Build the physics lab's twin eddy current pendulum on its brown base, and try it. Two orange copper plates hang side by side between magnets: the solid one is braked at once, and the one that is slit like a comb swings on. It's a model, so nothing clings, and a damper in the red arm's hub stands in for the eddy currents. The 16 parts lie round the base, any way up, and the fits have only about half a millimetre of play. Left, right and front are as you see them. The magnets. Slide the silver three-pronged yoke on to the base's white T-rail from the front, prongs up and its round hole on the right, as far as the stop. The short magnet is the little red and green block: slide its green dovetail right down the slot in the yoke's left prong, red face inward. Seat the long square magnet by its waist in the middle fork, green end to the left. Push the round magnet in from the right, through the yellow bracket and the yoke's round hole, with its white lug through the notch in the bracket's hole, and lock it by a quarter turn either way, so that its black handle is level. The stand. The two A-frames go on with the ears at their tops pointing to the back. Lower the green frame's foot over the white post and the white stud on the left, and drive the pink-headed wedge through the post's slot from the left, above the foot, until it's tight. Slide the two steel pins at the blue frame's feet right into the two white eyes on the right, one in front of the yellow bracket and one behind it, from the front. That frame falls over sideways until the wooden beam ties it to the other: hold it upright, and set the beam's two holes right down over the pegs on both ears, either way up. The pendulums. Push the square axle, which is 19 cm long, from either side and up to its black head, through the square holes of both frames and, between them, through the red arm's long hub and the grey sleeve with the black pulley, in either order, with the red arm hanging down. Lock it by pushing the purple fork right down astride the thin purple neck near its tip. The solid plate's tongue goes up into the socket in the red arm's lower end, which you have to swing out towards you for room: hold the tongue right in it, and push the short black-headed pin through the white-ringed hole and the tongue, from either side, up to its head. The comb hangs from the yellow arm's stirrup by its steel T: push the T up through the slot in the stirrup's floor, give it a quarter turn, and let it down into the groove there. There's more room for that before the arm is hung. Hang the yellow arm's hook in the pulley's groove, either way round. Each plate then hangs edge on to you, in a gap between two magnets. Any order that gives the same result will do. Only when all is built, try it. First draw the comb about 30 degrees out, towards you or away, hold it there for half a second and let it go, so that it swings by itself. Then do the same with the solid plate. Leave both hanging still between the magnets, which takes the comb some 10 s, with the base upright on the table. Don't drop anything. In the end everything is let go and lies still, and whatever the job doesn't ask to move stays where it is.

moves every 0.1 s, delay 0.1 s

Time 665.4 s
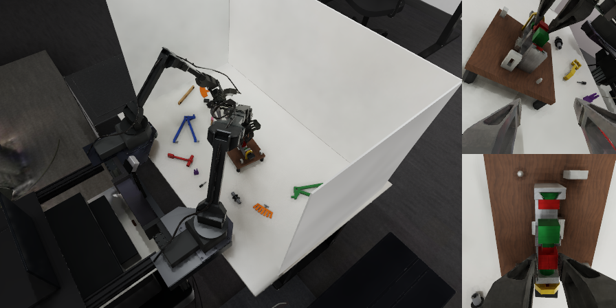C554 R515787468501600499587500549020 L495787499527533409428444459054

R499501499
R499502499500500500490
R500502500500501500490
hold
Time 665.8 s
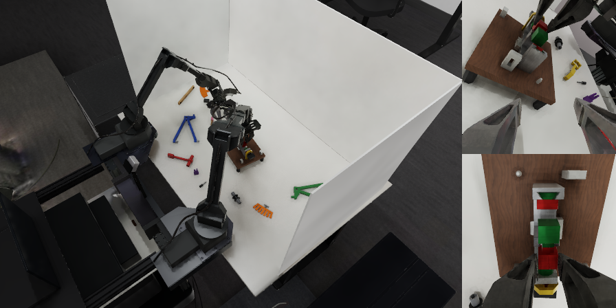C554 R516787468501600499587499549020 L495787499527533409428444459054

R501502500500500501490
R500501499
R499501499
hold
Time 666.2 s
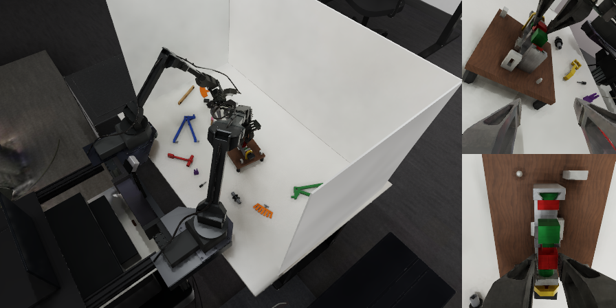C554 R515787468501600499587500549020 L495787499527533409428444459054

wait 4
R500503500
R501506500
R501506500
R501506501
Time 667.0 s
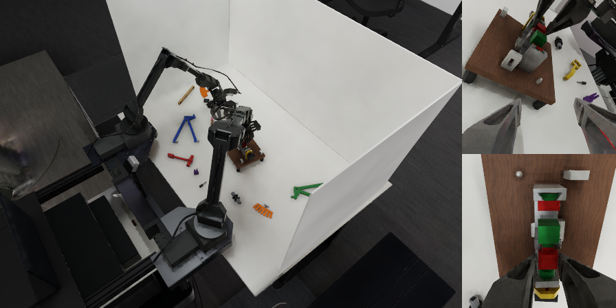C554 R515788468500600500587500549020 L495787499527533409428444459054

R501507501
R501506500
R501503500
hold
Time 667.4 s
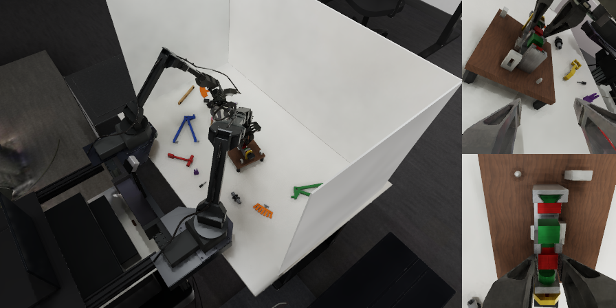C554 R515790468500600500587500549020 L495787499527533409428444459054

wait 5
R502500501
R503499502
R503500501
R503499501
R503499501
R503499501
R503499501
R503500501
R503500501
R503499501
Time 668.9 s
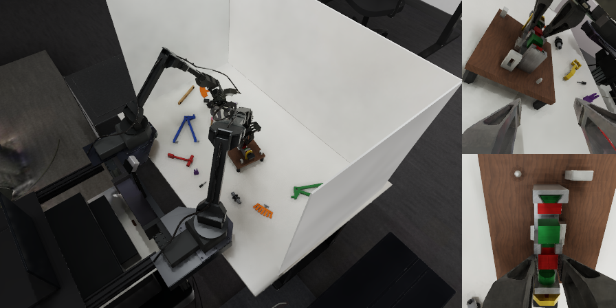C554 R516790468500600499587501549020 L495787499527533409428444459054

R502500501
R502500501
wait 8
R502499500500501500514
R502499500500501500510
R501500500500501500508
R498499500
R497499501
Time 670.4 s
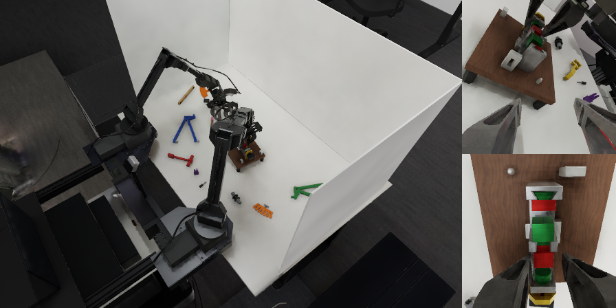C554 R517790468500600499588500548029 L495787499527533409428444459054

R497499501
R497499500
R498499500
R498499501
R498499501
R498499500
R498499500
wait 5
R500493500
R500486500
R500472501
R500462502
